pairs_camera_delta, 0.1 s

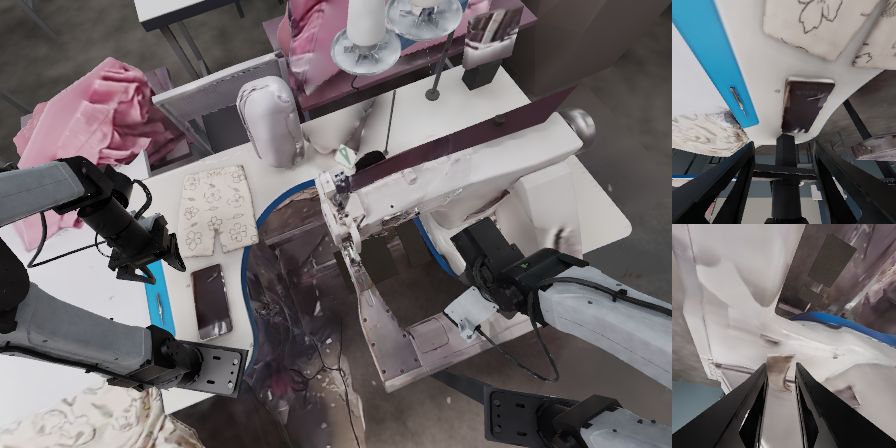R 297 114 598, 32 14 94, -70 -64 33, 30. L -353 99 636, 22 68 70, 92 -38 8, 62. Camera 712, -7 -34 -94

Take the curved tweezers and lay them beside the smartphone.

R: position x=-66 y=+22 z=-29 rotation rx=+0.8 ry=-5.1 rz=-12.6 grip=-30 | L: position x=+78 y=-12 z=-34 rotation rx=-2.0 ry=-1.0 rz=-2.5 grip=+1
